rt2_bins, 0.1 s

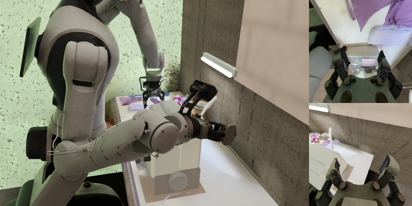R 355 -450 353, 90 36 -26, 38 -93 1, 121. L 323 134 154, -1 -4 -100, 99 -14 0, 87. Camera 2 -1020 713, 25 88 -41, 96 -27 0

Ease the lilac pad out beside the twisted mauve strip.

0 128 128 128 128 128 128 0 131 114 127 127 128 128 66
